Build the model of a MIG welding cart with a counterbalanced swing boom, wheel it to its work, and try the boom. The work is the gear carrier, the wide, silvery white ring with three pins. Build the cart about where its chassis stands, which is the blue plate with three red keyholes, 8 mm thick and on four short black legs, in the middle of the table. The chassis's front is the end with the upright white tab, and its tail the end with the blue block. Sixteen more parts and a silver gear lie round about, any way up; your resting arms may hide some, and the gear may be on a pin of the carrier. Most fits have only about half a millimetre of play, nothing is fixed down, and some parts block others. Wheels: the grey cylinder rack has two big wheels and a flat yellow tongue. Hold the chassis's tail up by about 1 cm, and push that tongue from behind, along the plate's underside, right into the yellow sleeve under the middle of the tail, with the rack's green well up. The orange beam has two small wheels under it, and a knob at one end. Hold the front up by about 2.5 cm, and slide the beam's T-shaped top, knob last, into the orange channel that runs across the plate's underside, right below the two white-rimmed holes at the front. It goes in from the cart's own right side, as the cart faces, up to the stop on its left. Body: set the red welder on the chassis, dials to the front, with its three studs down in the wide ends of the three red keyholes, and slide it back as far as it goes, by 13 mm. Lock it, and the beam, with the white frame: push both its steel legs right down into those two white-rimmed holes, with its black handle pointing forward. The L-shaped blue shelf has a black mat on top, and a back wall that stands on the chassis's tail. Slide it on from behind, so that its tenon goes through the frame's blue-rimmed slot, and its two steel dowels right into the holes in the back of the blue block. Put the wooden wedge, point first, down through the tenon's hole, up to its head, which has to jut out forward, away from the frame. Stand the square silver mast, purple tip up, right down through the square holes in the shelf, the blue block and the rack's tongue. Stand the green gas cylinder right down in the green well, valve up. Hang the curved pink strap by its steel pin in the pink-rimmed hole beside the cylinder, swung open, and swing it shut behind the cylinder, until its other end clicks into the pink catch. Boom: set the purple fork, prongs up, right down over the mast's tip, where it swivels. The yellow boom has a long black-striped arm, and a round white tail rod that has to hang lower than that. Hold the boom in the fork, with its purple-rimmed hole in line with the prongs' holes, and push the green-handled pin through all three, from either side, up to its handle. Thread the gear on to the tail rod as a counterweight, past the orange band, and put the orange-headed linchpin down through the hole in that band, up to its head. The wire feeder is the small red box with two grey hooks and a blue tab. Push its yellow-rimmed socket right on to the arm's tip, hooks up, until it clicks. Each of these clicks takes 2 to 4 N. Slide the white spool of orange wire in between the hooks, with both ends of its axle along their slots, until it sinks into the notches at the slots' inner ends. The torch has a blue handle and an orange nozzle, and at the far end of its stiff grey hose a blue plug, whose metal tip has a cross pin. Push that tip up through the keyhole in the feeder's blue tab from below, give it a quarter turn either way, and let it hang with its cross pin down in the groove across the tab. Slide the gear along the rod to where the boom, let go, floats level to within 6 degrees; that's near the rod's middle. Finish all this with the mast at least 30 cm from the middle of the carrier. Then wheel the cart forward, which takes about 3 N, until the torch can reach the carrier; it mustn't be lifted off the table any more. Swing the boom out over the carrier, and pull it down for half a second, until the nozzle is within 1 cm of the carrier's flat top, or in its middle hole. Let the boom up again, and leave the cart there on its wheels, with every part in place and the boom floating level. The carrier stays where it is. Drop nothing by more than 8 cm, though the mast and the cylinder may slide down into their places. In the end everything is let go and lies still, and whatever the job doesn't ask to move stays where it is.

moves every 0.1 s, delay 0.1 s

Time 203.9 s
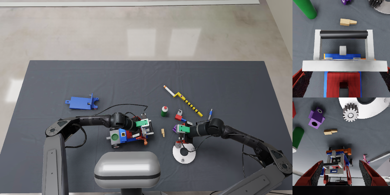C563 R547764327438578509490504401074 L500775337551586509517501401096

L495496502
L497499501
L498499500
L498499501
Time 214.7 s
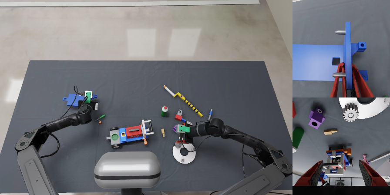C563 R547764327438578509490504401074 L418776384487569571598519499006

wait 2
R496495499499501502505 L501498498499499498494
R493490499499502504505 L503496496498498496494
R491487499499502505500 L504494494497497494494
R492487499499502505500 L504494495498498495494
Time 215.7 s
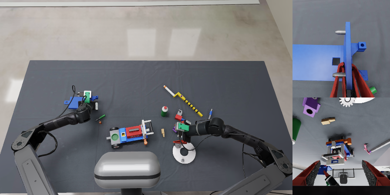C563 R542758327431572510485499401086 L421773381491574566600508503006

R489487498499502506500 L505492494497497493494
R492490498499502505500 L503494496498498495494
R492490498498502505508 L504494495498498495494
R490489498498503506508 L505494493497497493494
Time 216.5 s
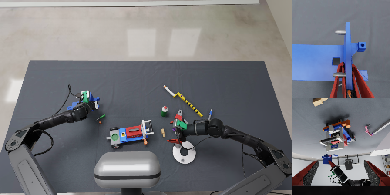C563 R534750327421560513477491403094 L424768375499580560599493511006

R474480496495506514500 L513483485493494484494
R471481496495507516500 L514479483493493483494
R470483495495507516500 L512478484493492483494
R476488495496505513500 L510482487494494486494
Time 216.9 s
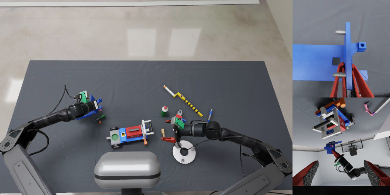C563 R525742327412545518470479407094 L429762369511585552594474522006

R481492495498503509500 L507486491496496490494
R484494496497503508500 L506490492497496491494
R484493495498502508500 L507491491496496491494
R489496496499501505500 L505494494497498493494
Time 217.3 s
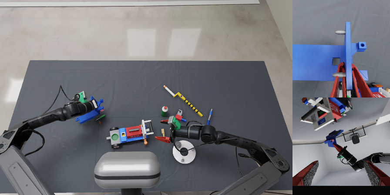C563 R518739327408533523467470410094 L432757365520585548588463529006

R489496496499501505500 L505493494497498493494
R486494497498502507500 L507492492496497492494
R483493495498502508500 L509490490496496491494
R483494495498502509500 L509489491496496490494
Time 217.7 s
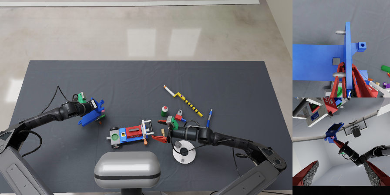C563 R514737327407526526466464413094 L434754363526585546583457535006

R489496495500500505500 L506494494497498493494
R489497495500501504500 L504494495497497494494
R487495497498503507500 L507492492496496492494
R483496495500502508500 L510489490496496490494
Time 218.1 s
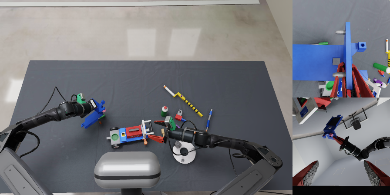C563 R509735327406518529466458416094 L436752360531584544577451540006

R483497495500502508500 L509490490496497490494
R483496495499503508500 L507490490496497490495
R483496496498503508500 L507490491496496490494
R483496495498503508500 L508489490495495490495
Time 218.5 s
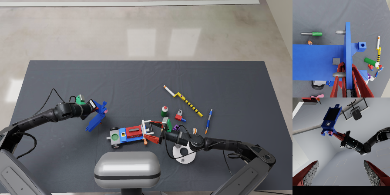C563 R504733326406508534467452419094 L439748357540582541569444546006

R483496495498502508500 L508490491495496490494
R483497495498502508500 L508490491496497490495
R483497496498503508500 L508490491496496490494
R482497495497503509500 L508489489495495489494
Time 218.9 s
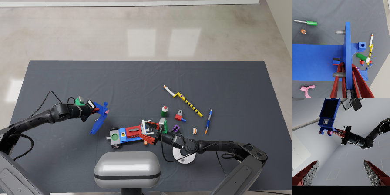C563 R499732326407500538468447422094 L442744354546579539561439551006

R483497494497502509500 L508489490495496490494
R483498495497503509500 L508490491495496490494
R484499496497503509500 L508489491495496490494
R482499496497503509500 L509489489495496490494
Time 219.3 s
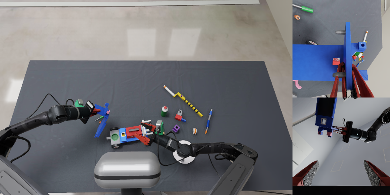C563 R492731325411490544471440426094 L445740350554575538549435559006

R484500497497503508500 L508490490496496490494
R484501498497503508500 L508489491496496490494
R484502498497504508500 L508490490495496489494
R483502498497504509500 L509489490495496489494
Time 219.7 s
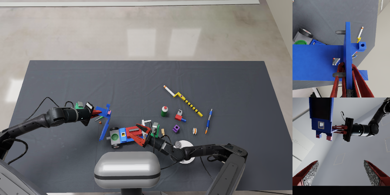C563 R487731325415481549474434430094 L447736347561570537538433564006

R484502497497503509500 L508490490495496490494
R484504498497503508500 L507490490495497490494
R485505498497503507500 L507490491495497490494
R486504498497503507500 L507490492495496491494
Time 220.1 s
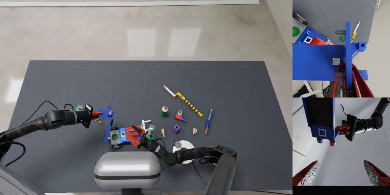C563 R481732324420474554478428434094 L450733343567564536527433569006

R487504498498503507500 L507491492496496492494
R489503498498502506500 L507492493497498492494
R491504498498501504500 L506492494497498493494
R494503500499501503500 L505494494496497493494
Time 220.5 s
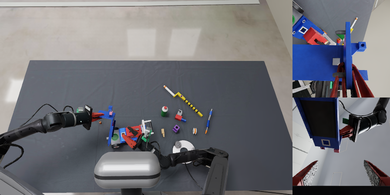C563 R478734324424470557482425436094 L452730341571560537519434572006

R495503500499502503500 L506494493497498493494
R496503500499502503500 L505494494497498494494
R495503499 L504496495497498494494
R496503500500501502500 L504496495497499494494
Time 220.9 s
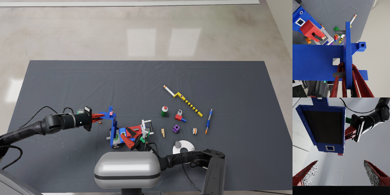C563 R475735324426467559484423438094 L453727339574556537511435575006

R497502500 L504496496497499495494
R497502500499501502500 L504497496497498495494
R497501500 L505497496497498495494
R498501499 L504498496498499496494
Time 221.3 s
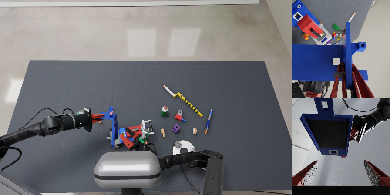C563 R474736324428466560485423438094 L454726338576553538507436577006

L503498497498500497494
L503498497498499496494
L504497497498499496494
L504498496498499496494
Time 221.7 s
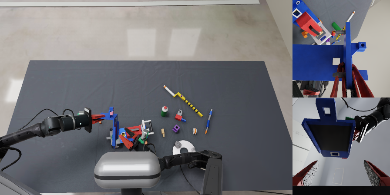C563 R474736323428466560485423439094 L455725337576552538505436577006

L503498497497499496494
L503498497497500496494
L503498497497499496494
L503498498498499497494
